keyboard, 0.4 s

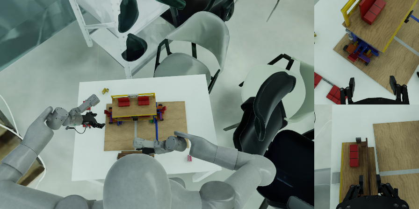R -99 1195 251, -71 71 0, 0 0 100, 24. L -311 1134 407, 45 85 29, 66 -9 -75, 70. Camera 1278, 0 92 40, 100 1 0

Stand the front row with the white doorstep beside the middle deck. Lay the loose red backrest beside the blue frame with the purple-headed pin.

R> a1 r2 s1 L> a51 f14 w12 k1 e14 j6
